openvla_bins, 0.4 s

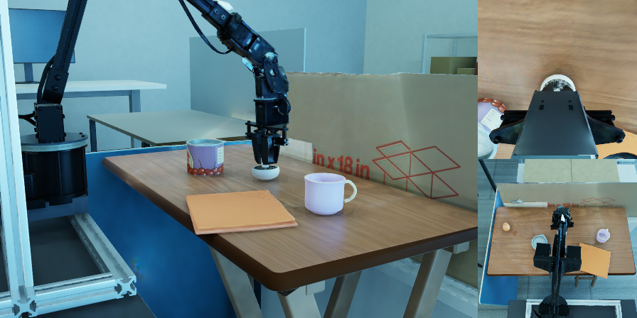R 45 -3 808, 3 98 22, 60 15 -78, 12. Camera 197, 0 -98 -20

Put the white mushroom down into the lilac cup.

130 110 111 127 127 132 0
